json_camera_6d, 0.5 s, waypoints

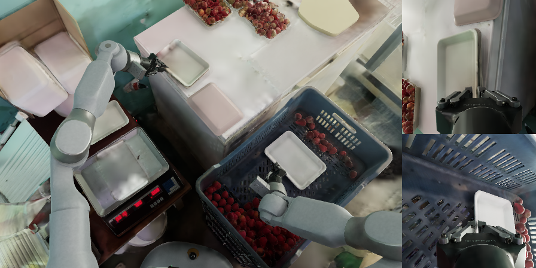R 297 118 1178, 24 -40 88, 56 -69 -47, 6. L -144 -273 1233, 53 -7 85, -52 76 39, 12. Camera 1283, 0 -36 -93
{"right": {"position": [0.297, 0.118, 1.178], "rotation": [-0.794, -0.606, -0.055, 0.557, -0.687, -0.466], "gripper": 0.006}, "left": {"position": [-0.144, -0.273, 1.233], "rotation": [0.671, 0.646, -0.365, -0.522, 0.761, 0.386], "gripper": 0.012}}

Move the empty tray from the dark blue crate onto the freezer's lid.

{"right": {"position": [0.295, 0.096, 1.132], "rotation": [-0.801, -0.596, -0.056, 0.546, -0.690, -0.475], "gripper": 0.004}, "left": {"position": [-0.159, -0.272, 1.208], "rotation": [0.672, 0.646, -0.362, -0.522, 0.760, 0.386], "gripper": 0.013}}
